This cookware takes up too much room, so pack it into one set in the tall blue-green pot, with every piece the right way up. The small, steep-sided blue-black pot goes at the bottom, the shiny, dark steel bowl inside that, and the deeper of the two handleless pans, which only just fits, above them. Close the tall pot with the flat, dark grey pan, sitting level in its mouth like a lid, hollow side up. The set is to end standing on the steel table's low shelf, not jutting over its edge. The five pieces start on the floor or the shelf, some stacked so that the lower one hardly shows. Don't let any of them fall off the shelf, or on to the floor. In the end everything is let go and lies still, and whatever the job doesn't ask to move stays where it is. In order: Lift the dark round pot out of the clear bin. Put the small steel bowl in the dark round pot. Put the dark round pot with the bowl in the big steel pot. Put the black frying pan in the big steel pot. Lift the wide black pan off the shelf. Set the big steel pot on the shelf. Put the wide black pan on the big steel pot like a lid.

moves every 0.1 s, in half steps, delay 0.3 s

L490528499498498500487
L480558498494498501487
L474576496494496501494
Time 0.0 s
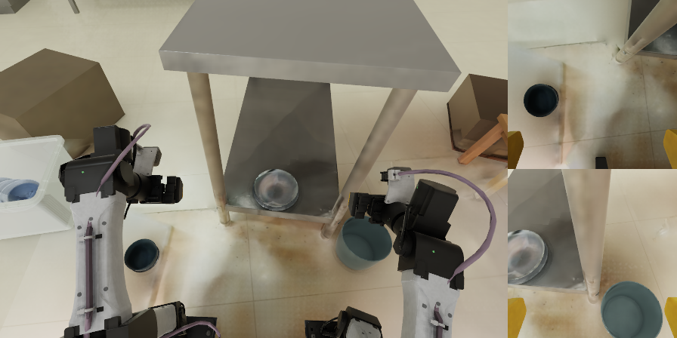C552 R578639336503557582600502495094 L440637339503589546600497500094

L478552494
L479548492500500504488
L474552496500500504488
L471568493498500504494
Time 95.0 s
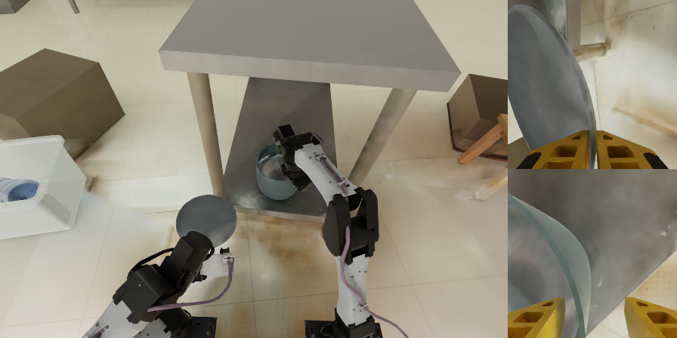C552 R539683378524594525558507418039 L468672315511574566497567426003

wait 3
R493482509
R488462517
R488434519
R490414517506500503500
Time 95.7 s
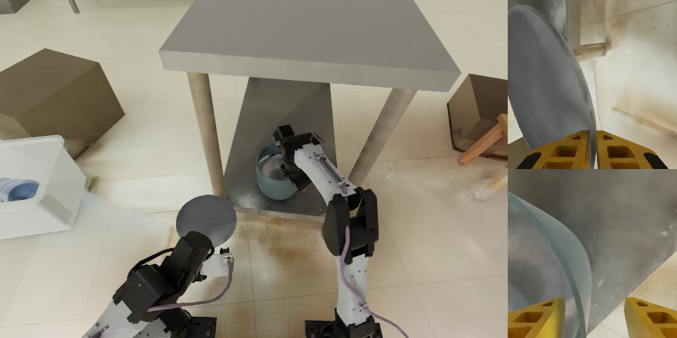C552 R539683378524594523558506419039 L468672315511574566497567426003

R489410493514492501500
R485418472518482500500
R486426454518478498500
R492416437524470496500
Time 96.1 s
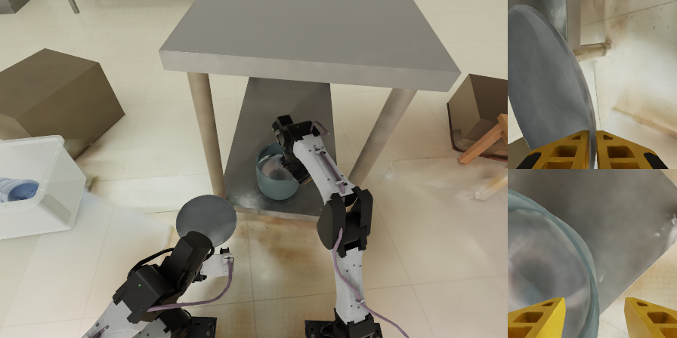C552 R539675380524594522558504419039 L468672315511574566497567426003

R501416424530466497500
R508434434523472494500
R512444435523470494500
R514458433527466495500
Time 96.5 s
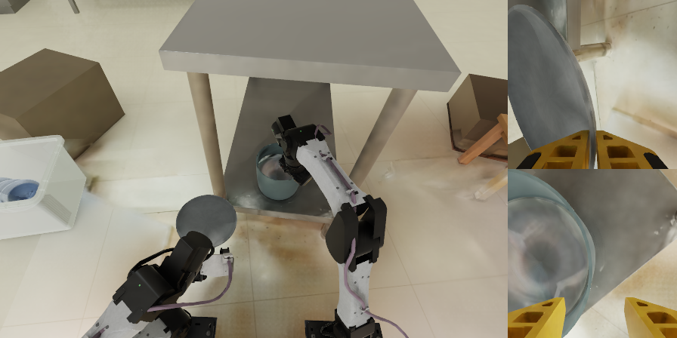C552 R537667372519592535568513428039 L468672315511574566497567426003

R520464420527460495500
R520456418529456495500
R519460423528452497500 L529492495492514497498
R523470428526452497500 L557482487484526496498
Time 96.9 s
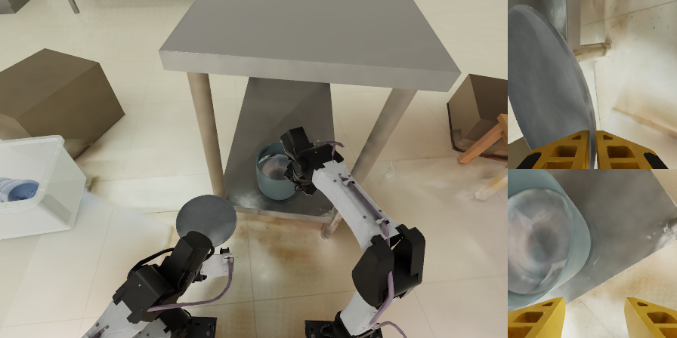C552 R539663363514587547577520439039 L468672315511574566497567426003

R515480449516464496500 L555482489486524495498
R514484459515468495500 L564486500487524493498
R513488467514468497500 L569488511486520495498
R518490458516468498500 L584480520486524495498
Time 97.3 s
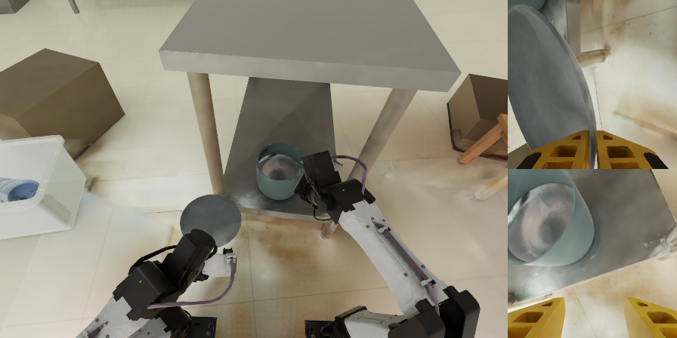C552 R543659352503579562588528460039 L472670314516576563492565424003

R509482469514474499500 L567484514491520493498
R509484471514472499500 L560486522493516493498
R513488471516470500500 L561482532496516496498
R520490464518468500500 L574478547496516496498
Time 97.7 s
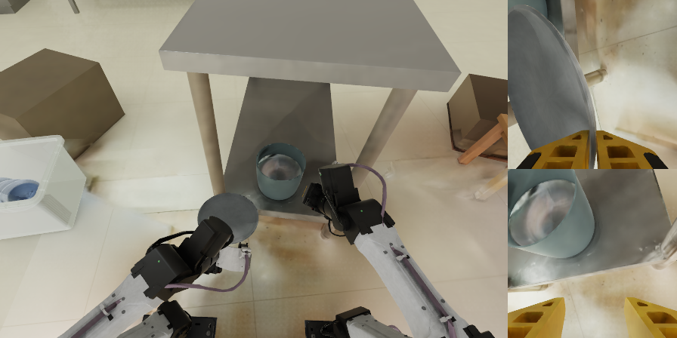C552 R547658347496574567592528474039 L482667317522580556485559421003

R507484471514472499500 L555486533498514496498
R504486474516470500500 L549490537498512496498
R508490475516468498500 L550488547500512496498
R517492467518466498500 L560484562502512496498
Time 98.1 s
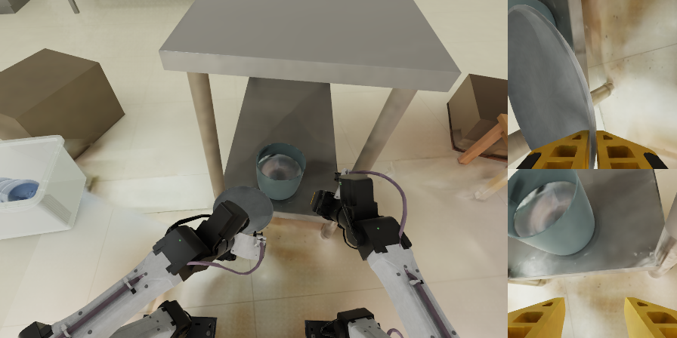C552 R552658343490569571595529485039 L491665323525581553482558421003

R502486474518468498500 L542488546500510496498
R500486476520466498500 L535490550500508496498
R504488476520466496500 L539490558502508496498
R513490473523464494500 L549488575504508496498
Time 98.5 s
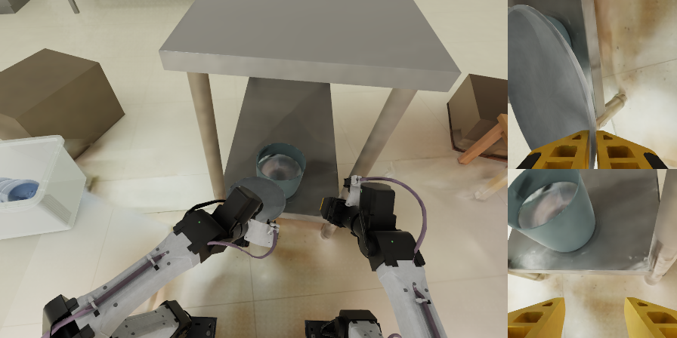C552 R557658340484565574596528496039 L500663331528580553479559422003

R500488478520468496500 L535492552502506496498
R498488478523466494500 L531496553502506496498
R502488478525466494500 L534496562502506496498
R510488475529466493500 L543494580504506496498
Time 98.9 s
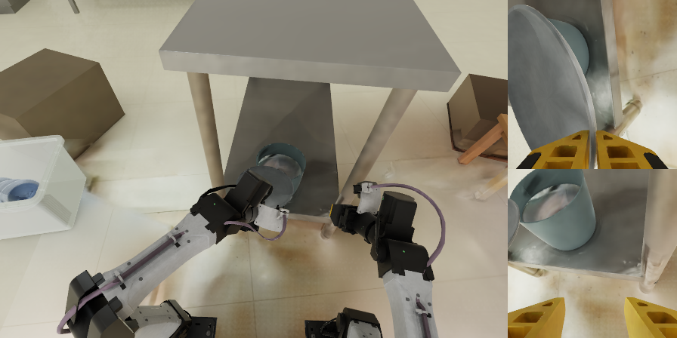C552 R563658337477559577596526509039 L506661342529579554477560424003

R496486480523468494500 L531496557504506496498
R496486480525468492500 L527498557504506496498
R502488478527468491500 L528498565504506496498
R510492477527470491500 L535498580505506494498
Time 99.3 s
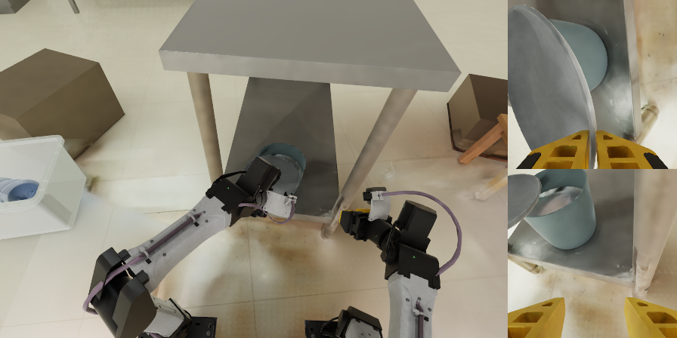C552 R568658335472554579596522519039 L511661351529578555477562425003

R498492482525470492500 L526500561505506494498
R493492485525472492500 L519500550503506494498
R493490487523476494500 L518498544505506494498
R493492487520480496500 L518496546505506494498
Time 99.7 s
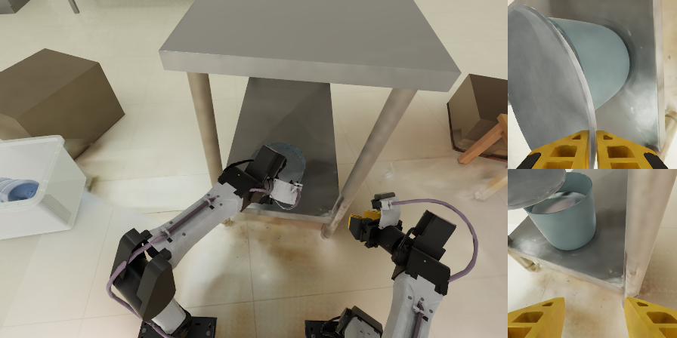C552 R572658332467548581594515530039 L515662361528577558477564427003

R493490489518482496500 L514498540503504494498
R491490489516484498500 L511498535503504494498
R491490491514486497500 L511496529503504494498
R491488493514488497500 L509496527503506494498
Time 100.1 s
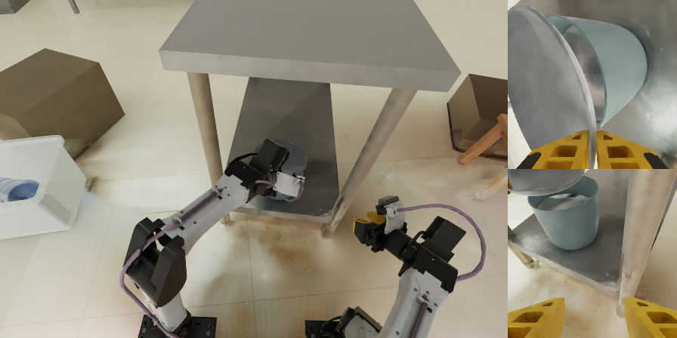C552 R574659331461543582592509539039 L518663368529575559477565428003

R491488493514490499500 L510494525503506494498
R493488491512490501500 L509496527503504494498
R493490491512490501500 L509496527503504494498
R490488495510492501500 L508496521503504494498
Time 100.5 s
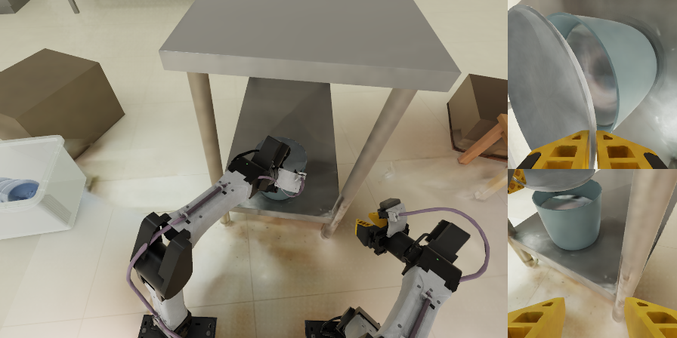C552 R575659331459541582591505542039 L519663371529575560477566429003

R488484497510492499500 L505496515501504494498
R488486497508494501500 L503494512501504494498
R488486497508496503500 L503494512501504494498
R488486497506496505500 L503494510501504494498
